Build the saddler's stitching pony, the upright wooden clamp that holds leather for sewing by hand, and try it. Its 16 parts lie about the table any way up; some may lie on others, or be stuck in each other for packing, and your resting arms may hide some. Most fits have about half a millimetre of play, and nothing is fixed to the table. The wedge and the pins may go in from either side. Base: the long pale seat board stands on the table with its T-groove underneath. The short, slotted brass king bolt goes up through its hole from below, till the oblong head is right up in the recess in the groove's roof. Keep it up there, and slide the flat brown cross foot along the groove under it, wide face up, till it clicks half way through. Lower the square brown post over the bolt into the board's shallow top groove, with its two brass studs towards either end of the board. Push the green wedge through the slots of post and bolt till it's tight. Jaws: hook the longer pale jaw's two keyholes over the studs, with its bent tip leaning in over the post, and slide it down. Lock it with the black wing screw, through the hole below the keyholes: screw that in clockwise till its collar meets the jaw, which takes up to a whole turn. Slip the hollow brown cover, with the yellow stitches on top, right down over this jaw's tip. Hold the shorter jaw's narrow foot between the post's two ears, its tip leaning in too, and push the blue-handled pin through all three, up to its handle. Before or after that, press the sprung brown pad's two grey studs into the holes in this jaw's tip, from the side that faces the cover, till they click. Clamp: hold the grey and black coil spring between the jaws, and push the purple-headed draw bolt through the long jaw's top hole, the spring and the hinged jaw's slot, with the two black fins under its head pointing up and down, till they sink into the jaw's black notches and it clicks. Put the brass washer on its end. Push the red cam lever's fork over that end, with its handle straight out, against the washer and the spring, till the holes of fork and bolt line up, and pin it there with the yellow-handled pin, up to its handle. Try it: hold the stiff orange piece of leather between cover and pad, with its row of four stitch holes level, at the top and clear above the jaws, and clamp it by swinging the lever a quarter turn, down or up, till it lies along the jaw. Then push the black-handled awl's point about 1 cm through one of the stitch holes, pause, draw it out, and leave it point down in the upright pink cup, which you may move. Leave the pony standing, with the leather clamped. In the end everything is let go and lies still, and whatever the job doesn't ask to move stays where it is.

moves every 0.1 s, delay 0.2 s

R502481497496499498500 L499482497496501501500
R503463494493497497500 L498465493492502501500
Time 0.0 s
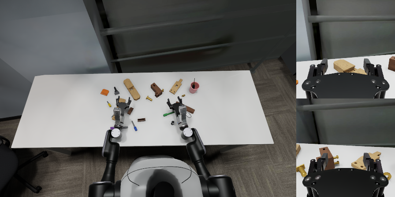C565 R539763371473504596404495474066e582754231 L453762373512498599401498512066e438756227

R512444489492497496500 L492446487491503502500
R518442485490496495500 L488444483488504503500
R529443482490496494500 L480445477488504503500
R537449481490496494500 L475448473488504503500
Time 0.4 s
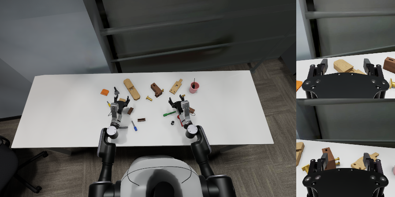C565 R544746366469521593405497469066e588752231 L450746367517516597401499517066e432754226

R538462484492497495500 L473462475490503503500
R535472487495498496500 L474471478493503503500
R533481487494498496500 L475481479493502502500
R524486491496499497500 L481485486496501502500
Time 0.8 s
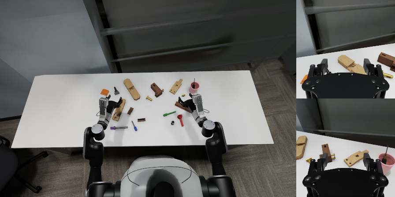C565 R557733360466535587407498464066e598748234 L440733357521532592403500522066e423751226

R525489492497499497500e525487499 L481489485496501502500
R529493488495498498500e531482494 L478493480493502502500
R536493487495499496500 L473492478493501502500e470481489
R527495490496499497500 L479493484495501502500e474482489
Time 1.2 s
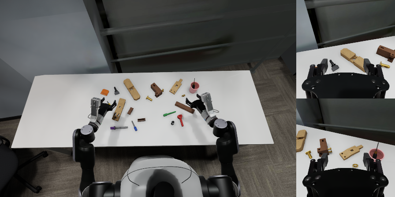C565 R566730356465541584408499462066e606744234 L434730350523539589403500525066e416747225

R522497492497499498500 L482497486496501502500
R520499493497500499500 L485499487497501501500
R519500494497500499500e521482490 L485500489497500501500
R515500494e522480490 L489501491497500501500e484484488
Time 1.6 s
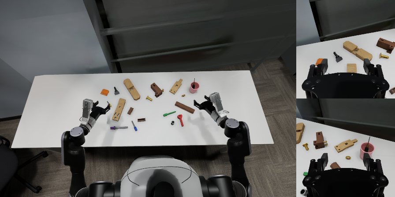C565 R576728353465546582408500461066e615738232 L427728344524545586404501527066e408741221

R515502496498500497500 L491500492e483483488
R511502496 L491502493498500502500
R508500497 L492501495498501501500
R508500497499500500500e512486494 L494500495
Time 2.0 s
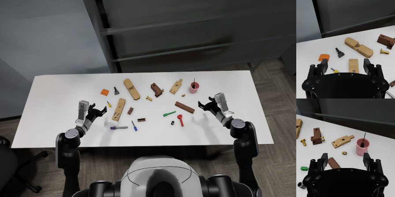C565 R581728351465548580408501460066e621732229 L423728340524548585404500527066e403737216

R508500497e514483494 L493500496498500501500
R510501497498500498500 L494500495e487484491
R506501498 L495499497e486482490
R503500500 L496503498
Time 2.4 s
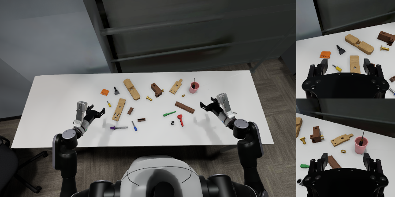C565 R584728350465550579409500459066e624728227 L422727339525549584404501528066e401734214

Re503495498 L498502500
Re503496498
hold
hold
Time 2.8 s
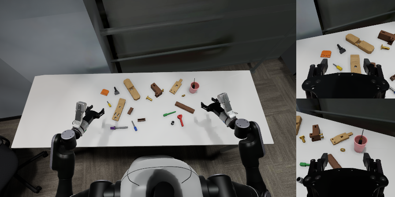C565 R584728350465550579409500459066e625727227 L421728338524550583404500528066e399731213

hold
hold
hold
R487506505500496500477
R474513509500492500477
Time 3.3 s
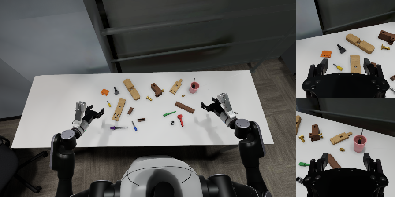C565 R583729350465550579409501459063e626726228 L421728338524550583404500528066e399731213

R472515509500491500484
R473516509500492500500e508491514
R472518511499493500500e506493517
R470521511499493500500
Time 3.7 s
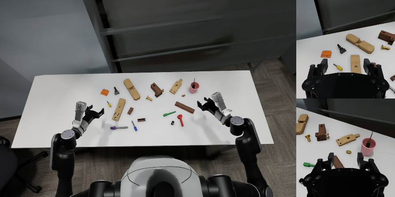C565 R574733353457549575413501450044e627725232 L421728338524550583404500528066e399731213

R479514508500496500500
R479515507500496500500
R474517510500495500500
R469521511499494500500
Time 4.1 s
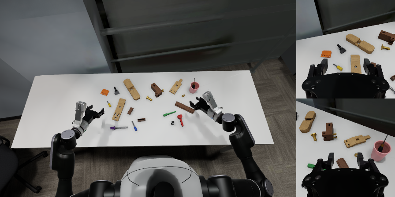C565 R565739357452550572417501444044e627725238 L421728338524550583404500528066e399731213

R477514508500496501500
R477514508500496501500
R474518509500496500500
R469521510500495500500
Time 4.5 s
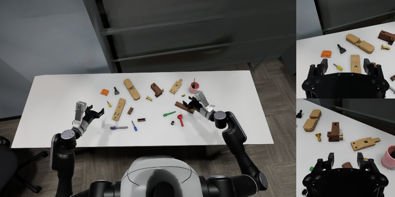C565 R554747361447550568421500439044e624728245 L421728338524550583404500528066e399731213

R478514507500496500500
R478514507499496500500
R474517510500495500500
R468521511500494501500
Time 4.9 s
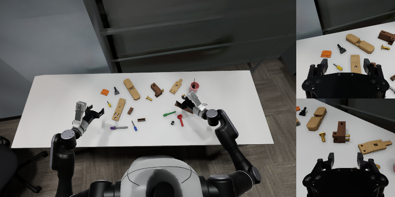C565 R544754364443550565425500434044e619731251 L421728338524550583404500528066e399731213

R479515508500497501500
R479515507500497500500
R474517510500495500500
R468521510499494500500
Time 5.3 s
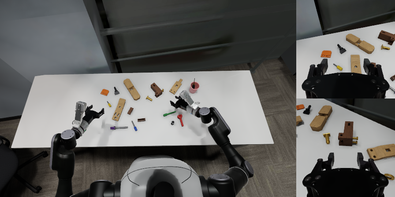C565 R537760367440550563428500431044e614734256 L421728338524550583404500528066e399731213

R479514508500497500500
R479514507500496500500
R474517510500494500500
R469520511500494500500
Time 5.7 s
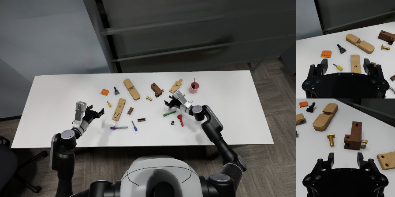C565 R525767371435550558433500426044e607736263 L421728338524550583404500528066e399731213

R479514508500496500500
R478514507500495500500
R476515509500493500500
R474515508499493500500
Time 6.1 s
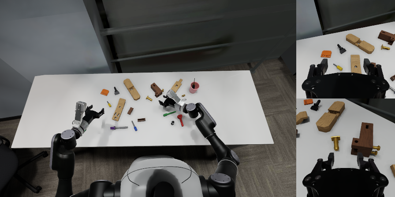C565 R517773374432549554438500422044e601737269 L421728338524550583404500528066e399731213

R480512509500494499500
R487506505500496500500
R491506504
R491508504500499500500
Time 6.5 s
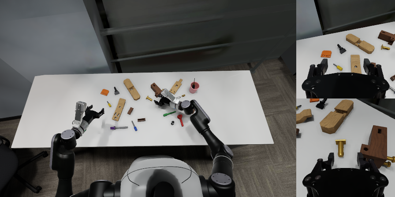C565 R509777377428550548444499417044e595736275 L421728338524550583404500528066e399731213

R490509503
R492507502500498499500
R494505502
R494504502
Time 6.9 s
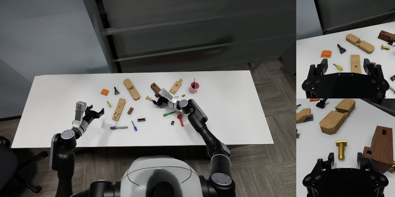C565 R506780378427550547446499416044e592736277 L421728338524550583404500528066e399731213

R493505502501498500500
R493506502
R496504501
R498502500
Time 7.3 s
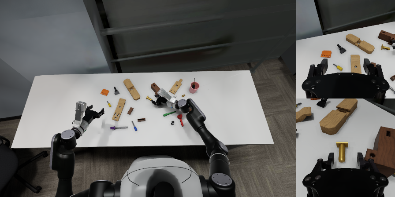C565 R504782379426549546447500415044e590736278 L421728338524550583404500528066e399731213

hold
R498501499
R498501499
R498501499
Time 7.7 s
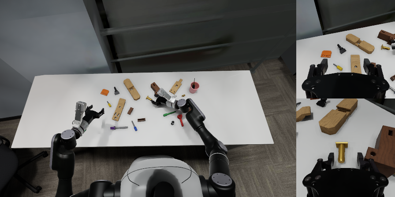C565 R504782380426549546447500415044e589736279 L421728338524550583404500528066e399731213

hold
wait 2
R498502501
R497505502
R497505501
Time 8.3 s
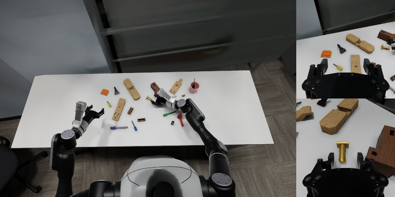C565 R503782379426549546447500415044e589736279 L421728338524550583404500528066e399731213

R497505501
R497505502499500501500
R497505502
R497505502
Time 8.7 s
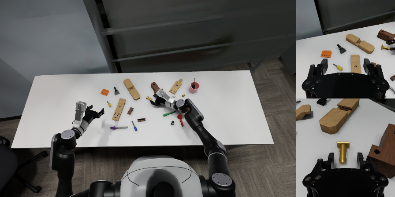C565 R501785380426549545447499415044e587736280 L421728338524550583404500528066e399731213

R496505502
R497505502
R499504501
R500503500
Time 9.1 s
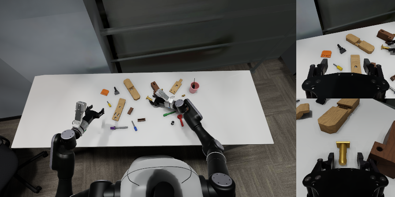C565 R500787381426549545447499415044e585736280 L421728338524550583404500528066e399731213

R500503500
R499503500
R499503500
R500502499
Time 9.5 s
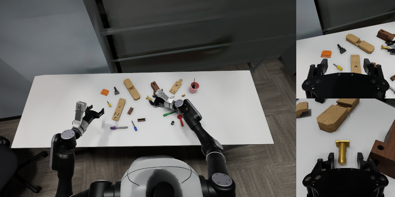C565 R500788381426549545447499415044e584736281 L421728338524550583404500528066e399731213

R500502499
R500503499
R500504500
R500504499
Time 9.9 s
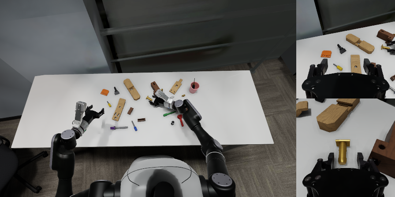C565 R500789381426549545447499415044e584736281 L421728338524550583404500528066e399731213

R501505499
R500500500
R500500500500500500500
hold
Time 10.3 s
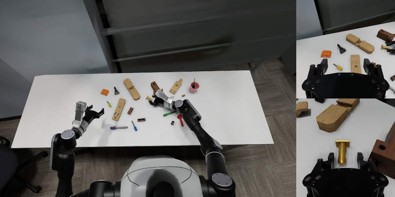C565 R500789381425549546447499415044e583736281 L421728338524550583404500528066e399731213

hold
hold
hold
R500501500500500500488
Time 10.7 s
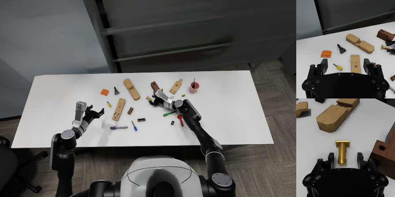C565 R499789381425548546447499415044e583736281 L421728338524550583404500528066e399731213

R500500500500500500488
R500500500500500500492
hold
hold
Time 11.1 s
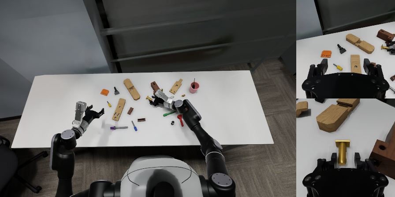C565 R499789381425548546447499415032e583736281 L421728338524550583404500528066e399731213

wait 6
R500501500
R500502500
R500503500
R501504500
R500500500
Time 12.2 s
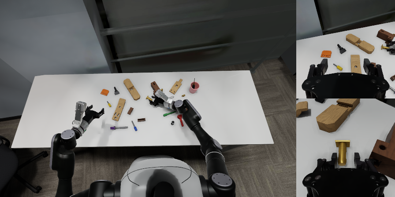C565 R499789381425548546448499415032e583736281 L421728338524550583404500528066e399731213

hold
R500499500
hold
hold
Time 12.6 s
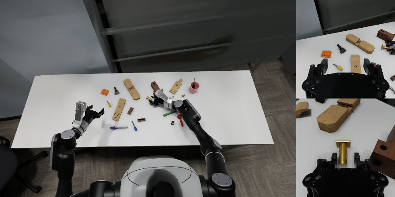C565 R499789381425548545448499415032e583736281 L421728338524550583404500528066e399731213

R502500501
R502500501
hold
hold
hold
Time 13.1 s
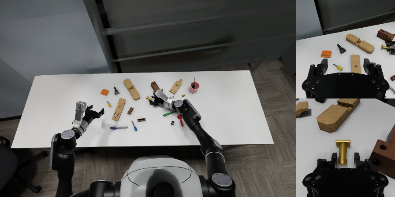C565 R499789381425548546448499415032e583736281 L421728338524550583404500528066e399731213

R502500498
R503499496
R503500497499500500468
R501500499499500500468
R500500500500500500480
R500499500500500500485
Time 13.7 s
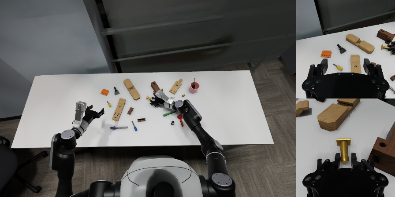C565 R500789380426549545448499415016e585736280 L421728338524550583404500528066e399731213

R500499500500500500485
R500500500500500500485
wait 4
R500484498
R500467497501499499490
R499471497507494495490
R499487496511489491490
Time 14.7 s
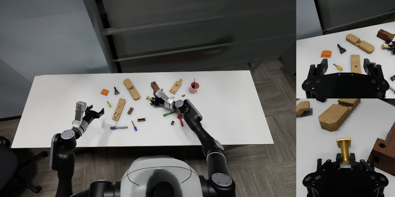C565 R501783379426550545448499415016e586735280 L421728338524550583404500528066e399731213

R499498492512487489490
R500498492512487490490
R500498490512487490490
R500499489511487489490
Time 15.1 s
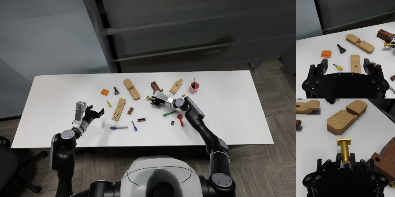C565 R501780377426552542464520409016e591733281 L421728338524550583404500528066e399731213

R499498488511486490490
R500498488512486490490
R501499487512487490490
R500499485511486491490
